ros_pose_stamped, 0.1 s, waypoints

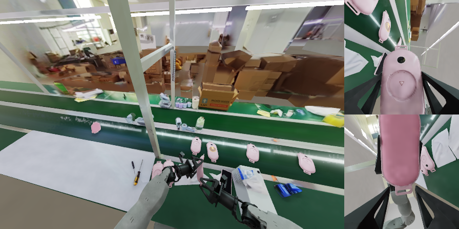R 293 -90 219, 60 78 -18, -28 0 -96, 59. L 394 -105 192, 30 -92 -26, 17 -22 96, 88. Base. Camera 159 59 837, 75 0 -67, -2 -100 -2
right_pose: {position: {x: 0.2928, y: -0.0898, z: 0.2186}, orientation: {x: -0.694, y: 0.325, z: -0.135, w: 0.628}}
right_gripper: {position: 0.0594}
left_pose: {position: {x: 0.3942, y: -0.1047, z: 0.1917}, orientation: {x: 0.778, y: 0.162, z: 0.069, w: 0.603}}
left_gripper: {position: 0.0880}
base: {forward: 0.0000, left: 0.0000, turn_left: 0.000}

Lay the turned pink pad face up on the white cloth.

right_pose: {position: {x: 0.2871, y: -0.1040, z: 0.2235}, orientation: {x: -0.697, y: 0.320, z: -0.131, w: 0.628}}
right_gripper: {position: 0.0600}
left_pose: {position: {x: 0.3932, y: -0.1042, z: 0.1898}, orientation: {x: 0.782, y: 0.157, z: 0.071, w: 0.600}}
left_gripper: {position: 0.0706}
base: {forward: -0.0002, left: 0.0004, turn_left: -0.001}
